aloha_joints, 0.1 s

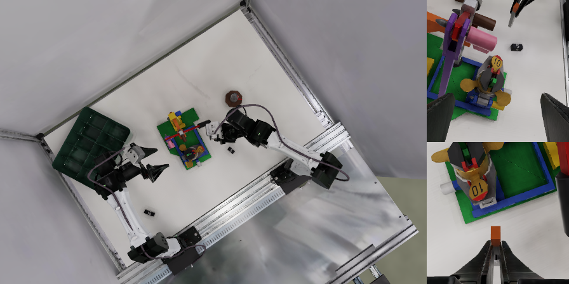R joints 24 80 59 -26 -33 -24, 291 -88 177, 31 73 -61, 90 -43 -7, 7. L joints -4 107 104 -78 73 58, 340 130 281, -2 -96 -28, -93 -9 36, 75. Camera 205 -15 1425, 6 -4 -100, -56 -83 0
[-0.066, 1.872, 1.822, -1.368, 1.275, 1.014, 0.88, 0.418, 1.394, 1.036, -0.456, -0.585, -0.427, 0.08]

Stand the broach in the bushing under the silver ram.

[-0.066, 1.872, 1.822, -1.368, 1.275, 1.014, 0.88, 0.484, 1.431, 1.085, -0.216, -0.718, -0.346, 0.00]
